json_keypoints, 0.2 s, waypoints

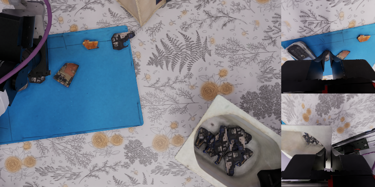R 134 -271 131, 41 1 -91, -55 -79 -26, 12. L 377 227 19, 33 -2 -95, -5 -100 0, 15. Camera 307 1 849, -1 -1 -100, 0 -100 1
{"right": {"points": [84.9, -271.9, 240.6, 143.2, -258.4, 135.4, 125.7, -283.3, 127.2]}, "left": {"points": [337.5, 229.5, 132.6, 375.7, 209.6, 19.2, 377.6, 244.6, 19.2]}}

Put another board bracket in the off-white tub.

{"right": {"points": [84.9, -271.9, 240.5, 140.0, -262.9, 133.8, 128.9, -278.8, 128.7]}, "left": {"points": [334.1, 231.9, 137.0, 369.0, 221.0, 22.3, 370.1, 241.0, 22.5]}}
